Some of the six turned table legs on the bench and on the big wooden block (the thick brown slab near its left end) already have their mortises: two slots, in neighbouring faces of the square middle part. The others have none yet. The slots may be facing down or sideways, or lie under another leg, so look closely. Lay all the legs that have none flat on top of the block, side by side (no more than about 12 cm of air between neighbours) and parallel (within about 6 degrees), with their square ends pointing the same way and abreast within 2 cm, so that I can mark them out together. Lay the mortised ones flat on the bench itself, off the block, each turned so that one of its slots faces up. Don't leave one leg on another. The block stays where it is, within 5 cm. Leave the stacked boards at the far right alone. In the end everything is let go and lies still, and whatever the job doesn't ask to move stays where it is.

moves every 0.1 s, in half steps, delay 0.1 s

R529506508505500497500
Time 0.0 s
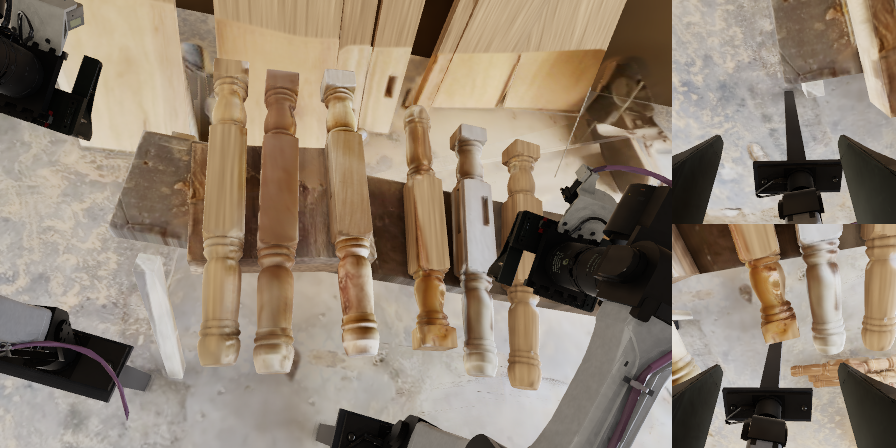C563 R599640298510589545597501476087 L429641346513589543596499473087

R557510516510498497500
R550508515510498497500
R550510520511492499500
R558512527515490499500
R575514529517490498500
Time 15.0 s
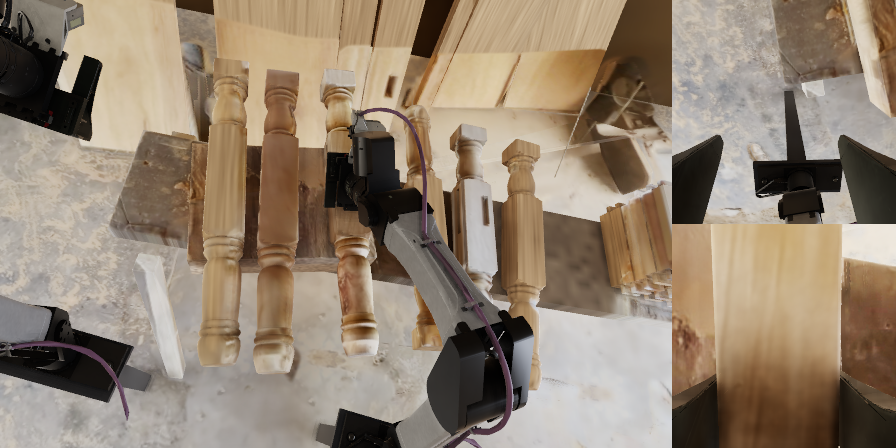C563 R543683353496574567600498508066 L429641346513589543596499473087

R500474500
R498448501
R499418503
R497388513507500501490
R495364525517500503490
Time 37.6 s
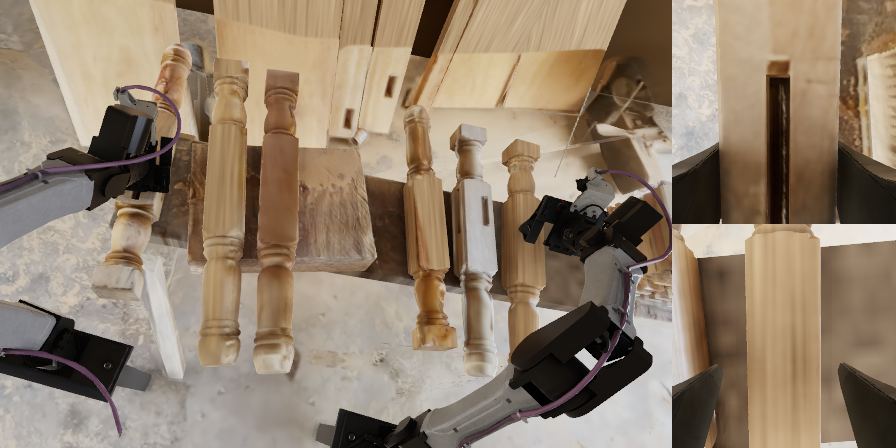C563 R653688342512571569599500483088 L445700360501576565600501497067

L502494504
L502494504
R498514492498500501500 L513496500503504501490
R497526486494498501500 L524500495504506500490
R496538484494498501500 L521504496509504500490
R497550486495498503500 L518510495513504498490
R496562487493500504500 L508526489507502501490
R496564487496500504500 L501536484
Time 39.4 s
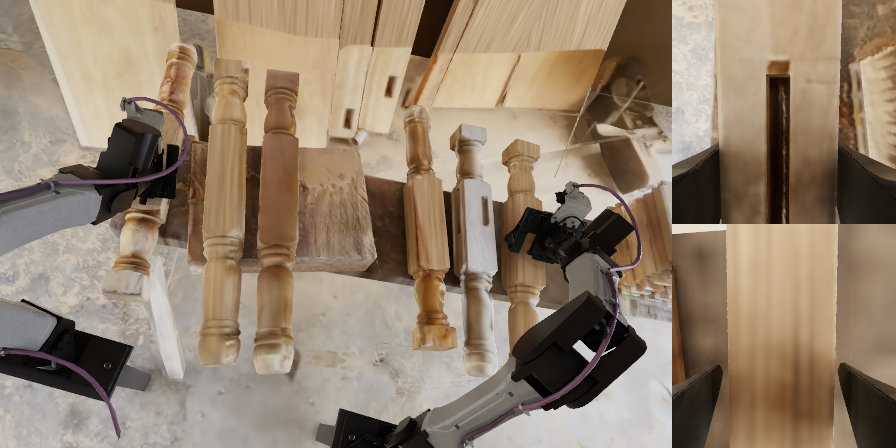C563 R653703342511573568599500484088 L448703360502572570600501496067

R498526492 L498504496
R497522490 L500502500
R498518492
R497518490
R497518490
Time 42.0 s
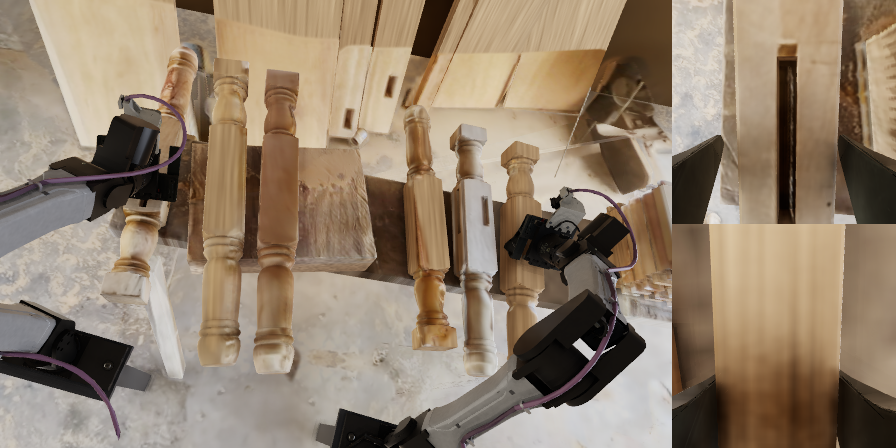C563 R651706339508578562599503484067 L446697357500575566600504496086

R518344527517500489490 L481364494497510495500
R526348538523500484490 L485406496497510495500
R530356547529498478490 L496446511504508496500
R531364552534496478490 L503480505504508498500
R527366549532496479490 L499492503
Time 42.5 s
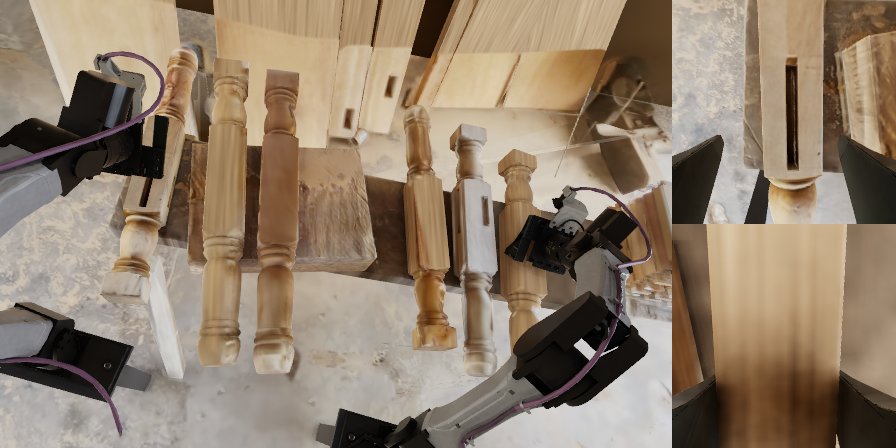C563 R649704335505584555598506482067 L445678356504576565600501493086

R525366550533496481490 L497492504
R526366552533496481490 L497492504
R524372548533494481490 L487464496498506501500
R515386539528494484490 L478438487493508499500
R509406527522496487490 L474418488493512499500
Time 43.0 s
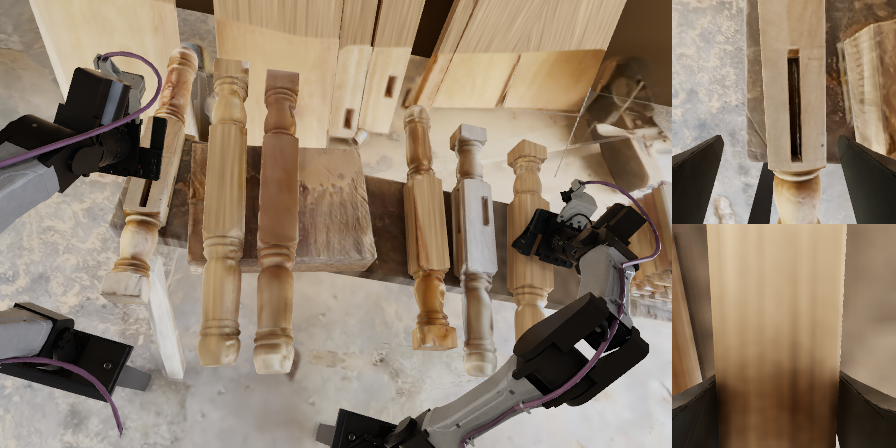C563 R652698338507580559598504482066 L443676354504579561600502491086

R504424516517496489490 L477412489495514498500
R504446512512498492490 L478414487493516499500
R504470507506498495490 L478422487493518499500
R504494503 L479426488490518498500
R501510497 L479436488487518500500
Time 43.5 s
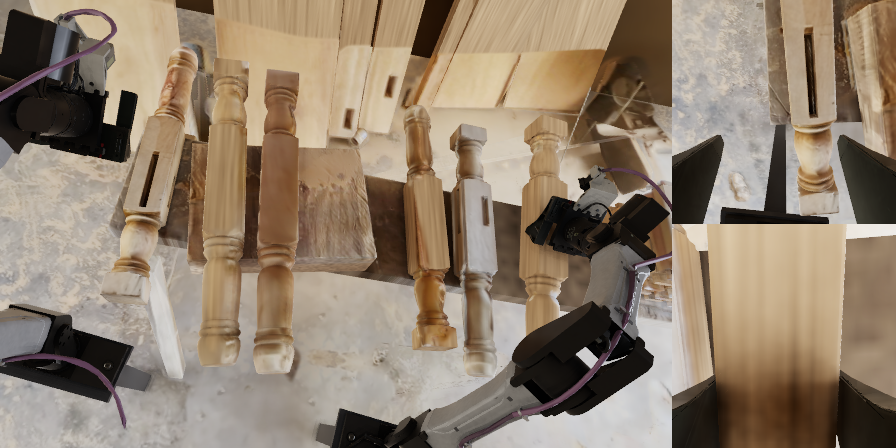C563 R653686341510574567599501484066 L436658350507583555599501485086

R501512497 L483444493489516501500
R501512497 L488456499493516499500
R501512497 L491466500496514500500
R501512497 L493476499494510501500
R501512497 L496480500494508501500
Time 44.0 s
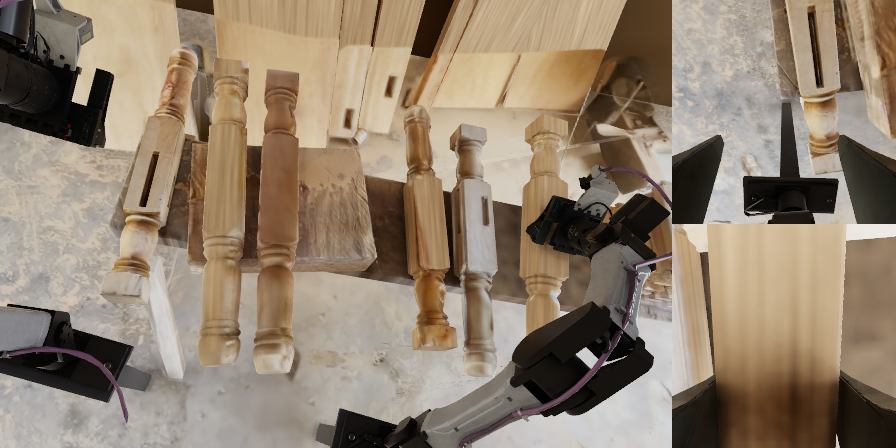C563 R653686341510574567599501484066 L431646346511587548598500478086

R501512497 L496484502496506500500
R501512497 L495488503496506500500
R501512497 L496490500496506500500
R501510497 L496492502496504500500
R501512497 L496492502496504500500
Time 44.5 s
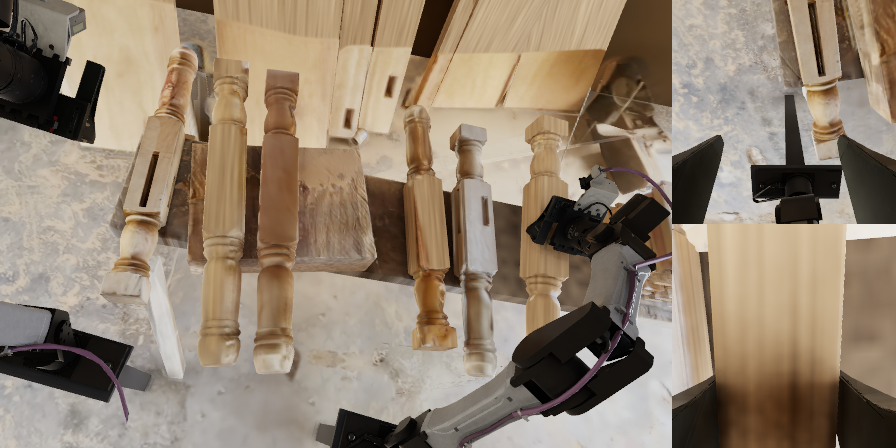C563 R653686341510574567599501484066 L430642345512588545597500475086

R499510498 L497494504
R499510498 L498500505
R499510498 L501504506
R499510498 L503506505
R497510499 L503508505
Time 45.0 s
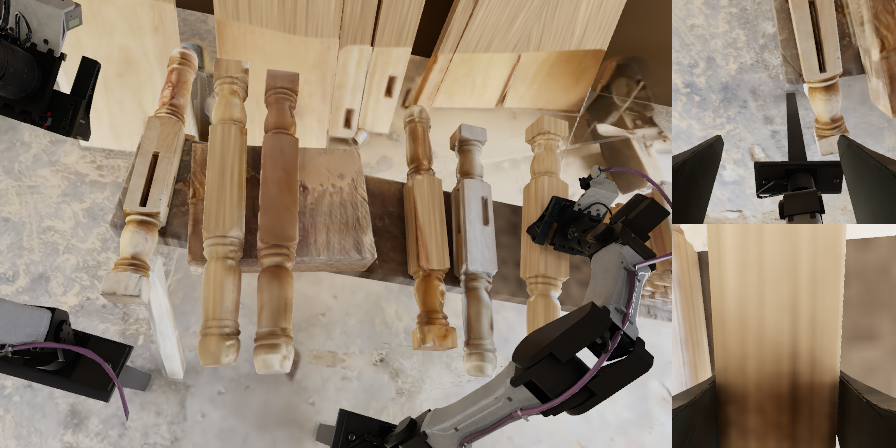C563 R653686341511574567599500484066 L429640345512589545596500473086

R497510499 L502508504
R499510498 L502506504
R499508498 L501504502
R497508499
R497508499
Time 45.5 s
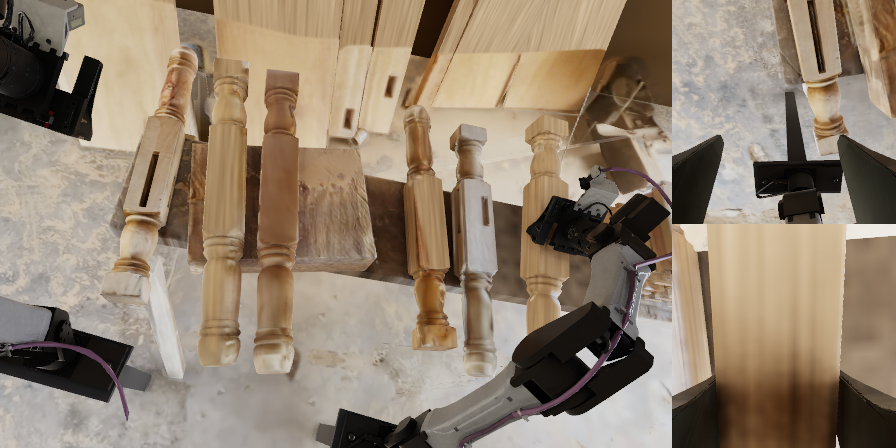C563 R653686341511574567599500484066 L429641346512589544596500473086

R499508498
R499508498
R486496498
R473484500
R448458499498500501490
R421430504498498501490
R402412505503496501490
R397396509508494498490
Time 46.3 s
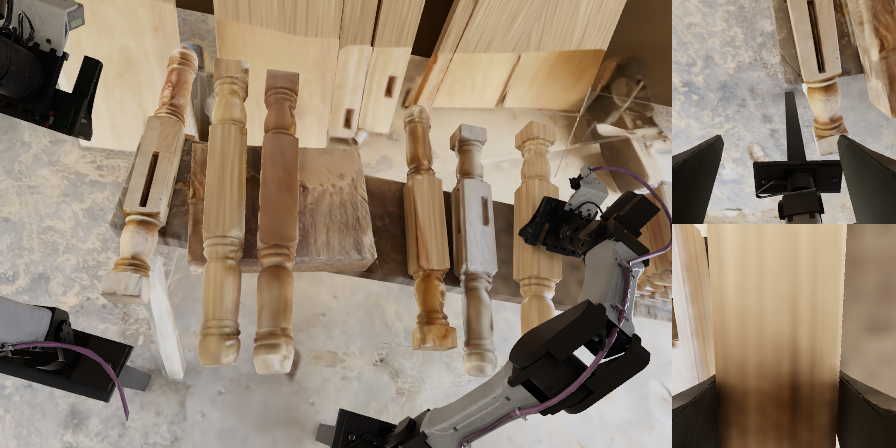C563 R647688340509578562599502484066 L429641346512589543596500473086

R403390508511496495490
R436410501509500496490
R435434495505502497490
R428452491
R414460489499502498490
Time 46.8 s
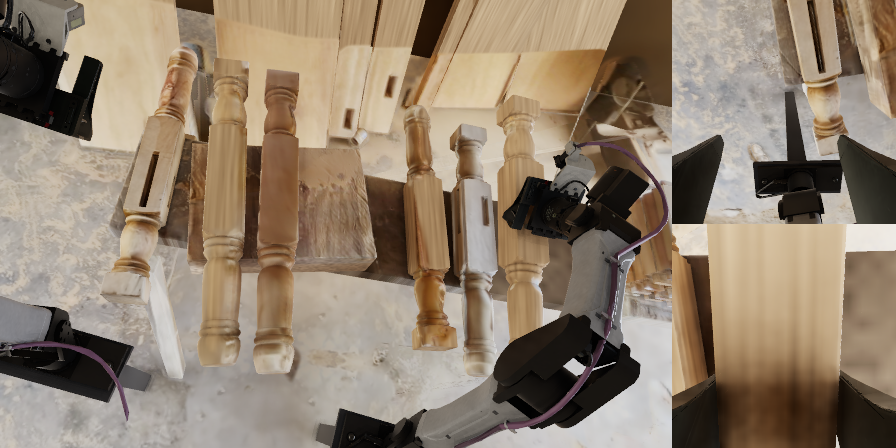C563 R632676343506576565599501490066 L429641346512589543596500473086

R432458494
R428454496
R427454492505502497490
R418460492504504496490
R436460498505502497490
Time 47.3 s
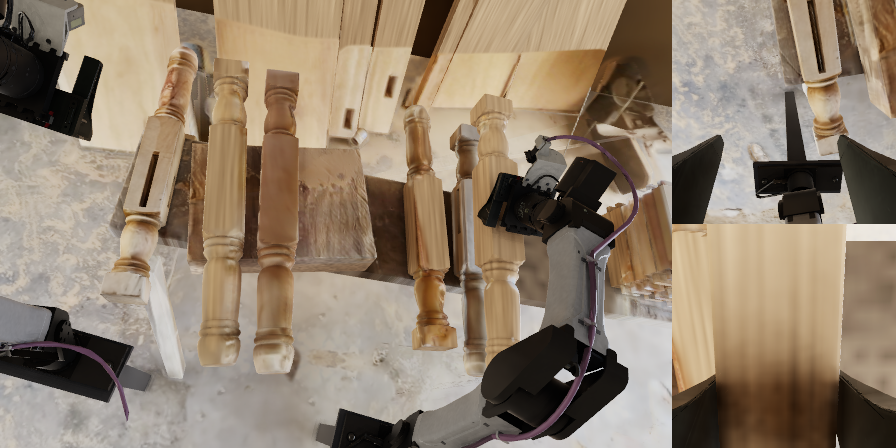C563 R617675343504578562600501492066 L429641346512589543596500473086

R435462499505502497490
R433464496504504496490
R422466492504506496490
R439466495506504495490
R438464497507504496490
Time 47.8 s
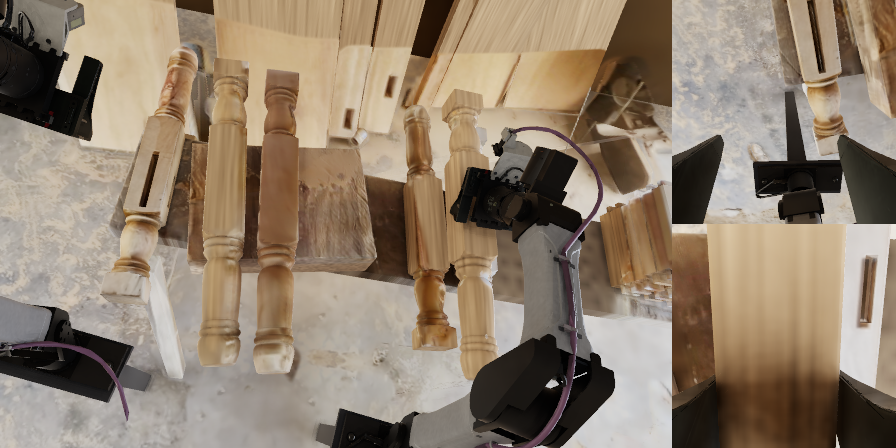C563 R601675344502579561600501496066 L429641346512589543596500473086

R438466497506506495490
R428466496506508495490
R446468496506506495490
R445468497507506496490
R443468497506508495490
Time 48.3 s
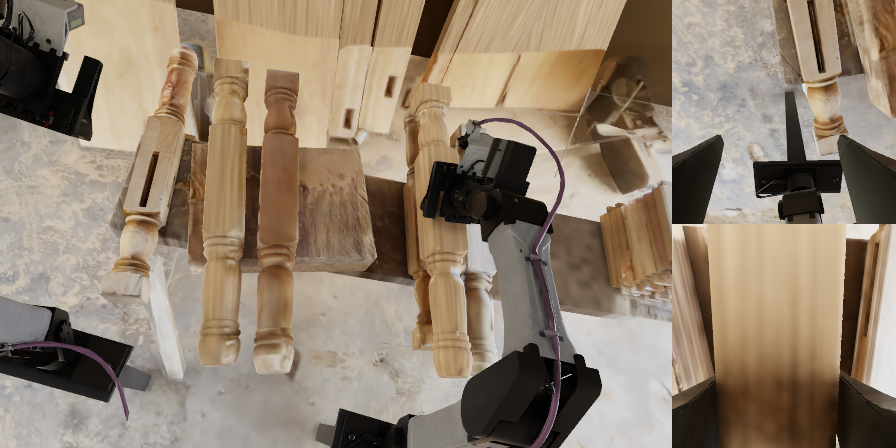C563 R586674345499579561600502500066 L429641346512589543596500473086

R431468497506508495490
R449468497506508495490
R448468495505506497490
R445468494506508495490
R436466497505510493490
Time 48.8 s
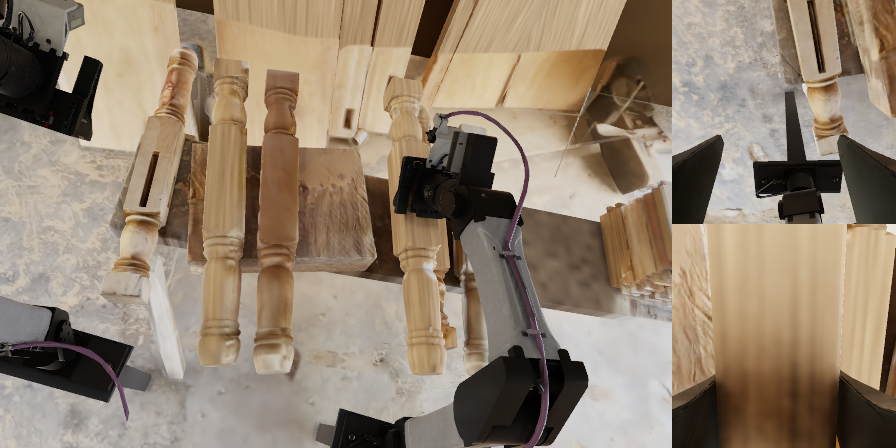C563 R572674346497580560600502502066 L429641346512589543596500473086

R453466497506510495490
R450466498506508495490
R449464505508510494490
R440462510508510494490
R454462512508510494490
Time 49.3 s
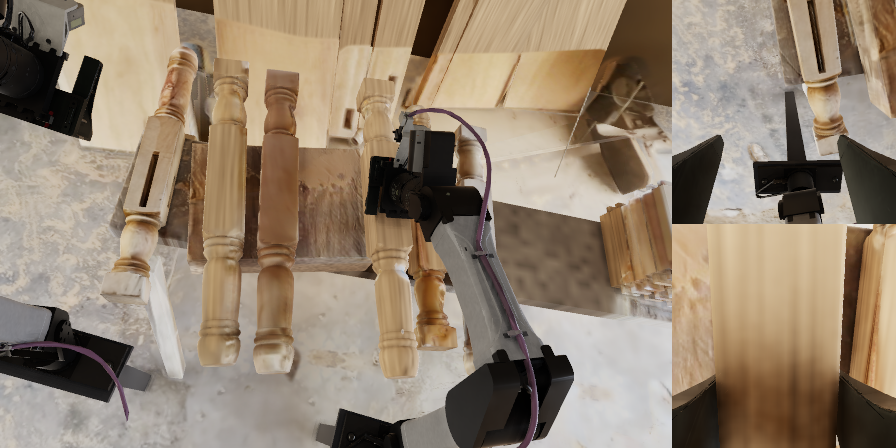C563 R558675344496581559600501505066 L429641346512589543596500473086

R450462521509510496490
R449468523508510494490
R445476523507512492490
R458478519505510493490
R467484519505512493490
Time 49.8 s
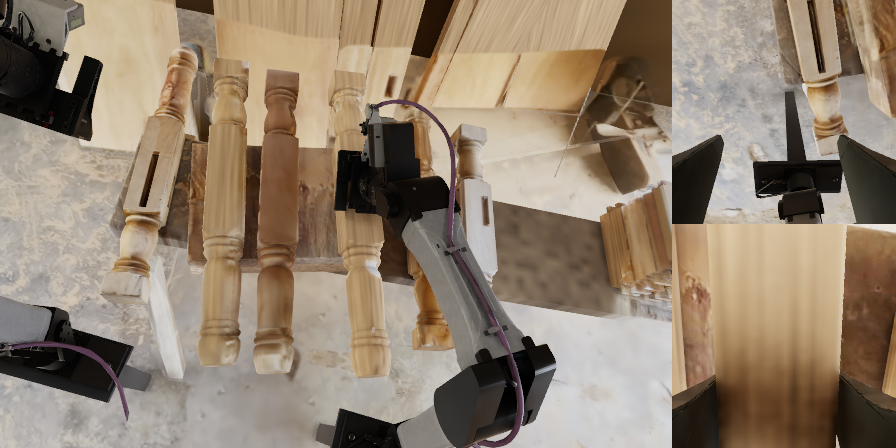C563 R543673344494581559600502508066 L429641346512589543596500473086

R479484520507512492490
R482486522509514491490
R488484520509512491490
R497486521510512493490
R505486524512512492490
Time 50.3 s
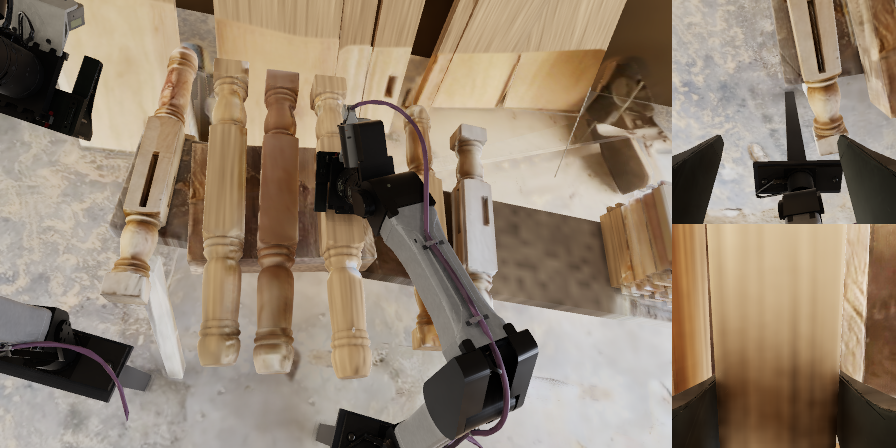C563 R536676343493582557600502509066 L429641346512589543596500473086

R512490523512512492490
R513496521509512491490
R515506512506512490490
R516514510504512489490
R515518508504512489490
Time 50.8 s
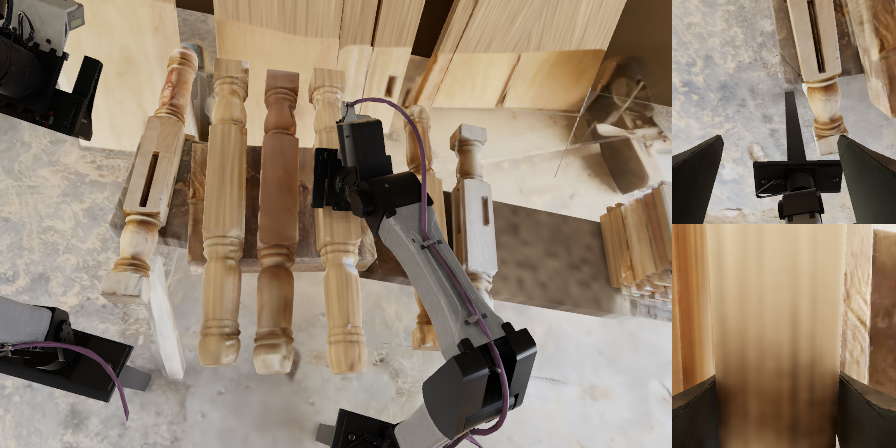C563 R535675346492580560600503508066 L429641346512589543596500473086

R518518504501512488490
R519516502501512488490
R517510503501512488490
R518508504501512488490
R516506505504510489490
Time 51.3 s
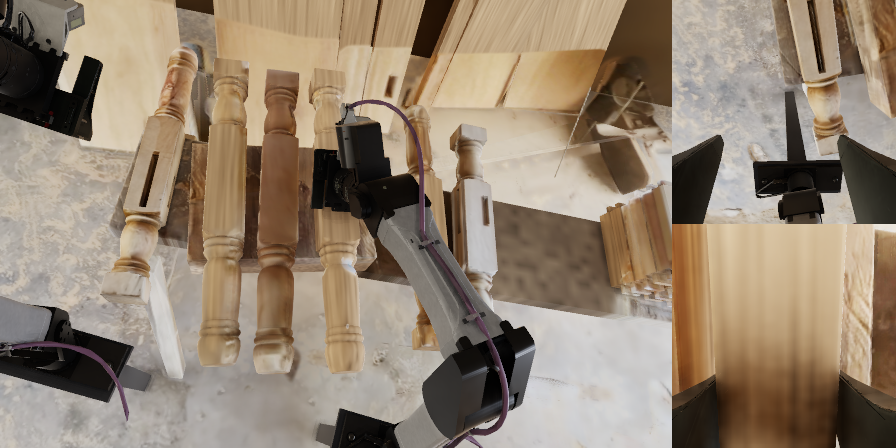C563 R535676346493580560600503508066 L429641346512589543596500473086

R516506505504510489490
R515508504502510490490
R513506503500508491490
R510504502501506493490
R507502501
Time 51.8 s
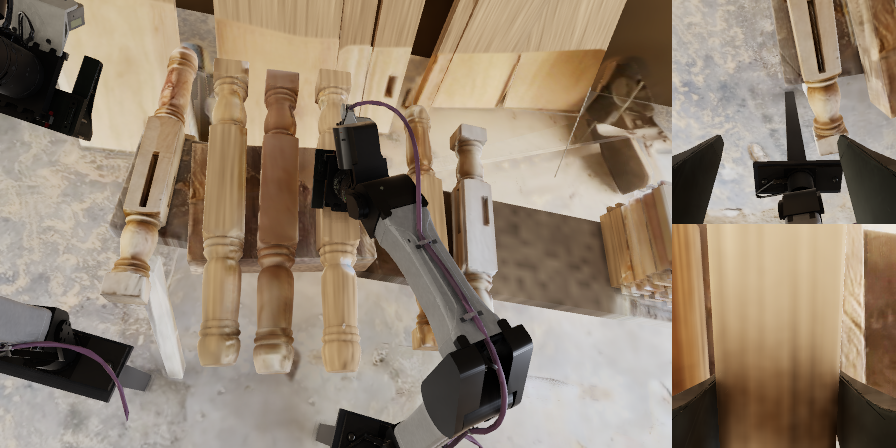C563 R536677346498579561600500504066 L429641346512589543596500473086

R504498500
hold
hold
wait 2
R501508493
R503518487
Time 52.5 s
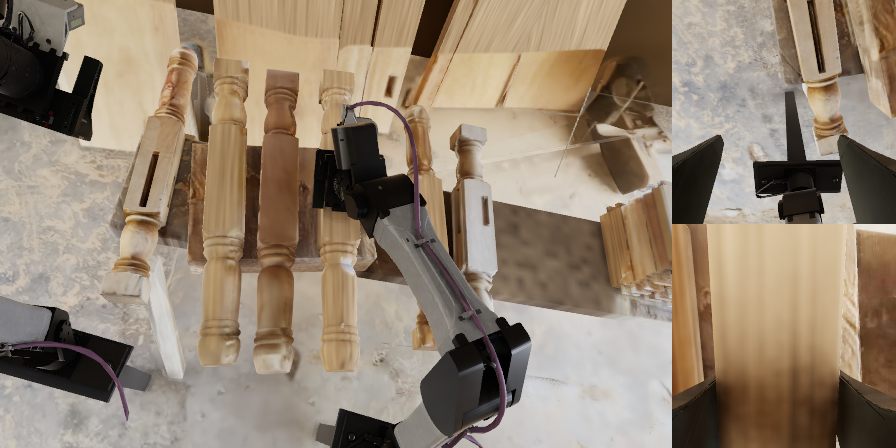C563 R537677346500579561600498503066 L429641346512589543596500473086

R503526487
R502522490
R501506497
R502504495
R503504492
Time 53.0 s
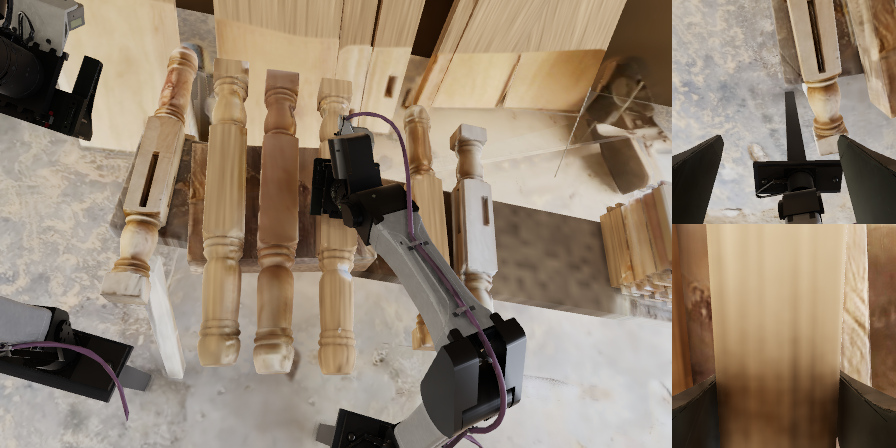C563 R537683346500579561600498503066 L429641346512589543596500473086

R503504492
R504504491
R504504491
R503504492498498501522
R503504492498498501522
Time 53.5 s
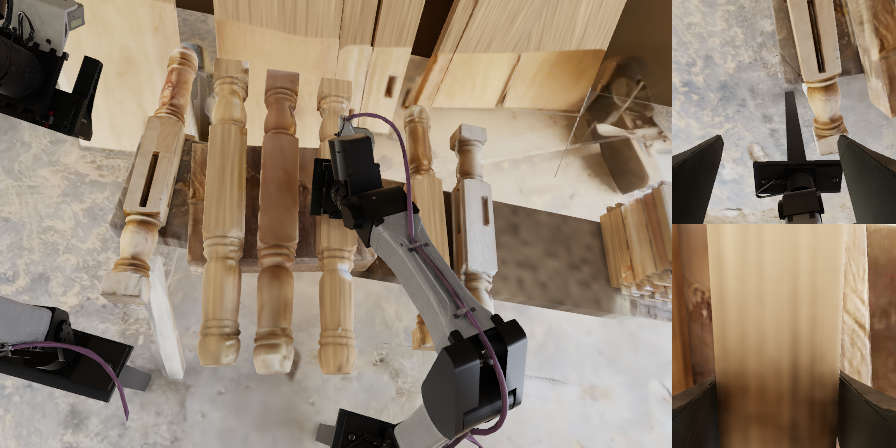C563 R537683346500578562600498503067 L429641346512589543596500473086

R502504490497498499519
R504530485489498496500
R503548487484498495500
R503548487485498496500
R502546490485498496500
